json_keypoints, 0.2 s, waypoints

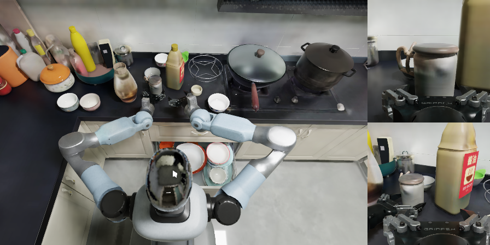R 627 2 102, 84 43 -34, 46 -89 0, 98. L 736 129 30, 97 -13 -18, -14 -99 0, 99. Camera -157 -27 980, 55 -2 -83, 1 -100 3
{"right": {"points": [527.1, -49.2, 142.9, 600.6, 54.4, 101.3, 654.3, -50.4, 101.9]}, "left": {"points": [618.8, 145.4, 51.6, 727.7, 70.3, 30.2, 743.9, 188.6, 30.0]}}

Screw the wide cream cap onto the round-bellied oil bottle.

{"right": {"points": [527.2, -49.4, 143.0, 601.1, 53.6, 101.5, 654.1, -49.9, 102.0]}, "left": {"points": [616.4, 144.4, 48.9, 725.0, 68.8, 26.5, 741.3, 187.9, 26.4]}}
